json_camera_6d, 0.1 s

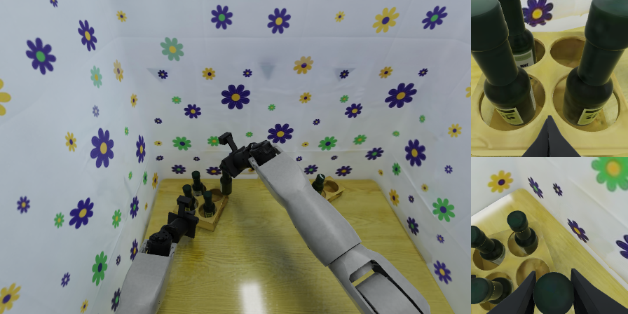R -38 29 844, -59 16 79, 64 -51 58, 31. L -155 208 859, 29 -23 93, 94 24 -24, 0. Base. Camera 808, 0 -74 -67
{"right": {"position": [-0.038, 0.029, 0.844], "rotation": [-0.498, -0.845, -0.195, 0.639, -0.510, 0.576], "gripper": 0.031}, "left": {"position": [-0.155, 0.208, 0.859], "rotation": [0.166, -0.945, -0.283, 0.942, 0.237, -0.237], "gripper": 0.000}, "base": [0.000, 0.000, 0.000]}

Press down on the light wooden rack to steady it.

{"right": {"position": [-0.045, 0.030, 0.847], "rotation": [-0.504, -0.842, -0.191, 0.641, -0.514, 0.571], "gripper": 0.014}, "left": {"position": [-0.155, 0.225, 0.863], "rotation": [0.167, -0.954, -0.250, 0.942, 0.229, -0.244], "gripper": 0.000}, "base": [0.000, 0.000, 0.000]}
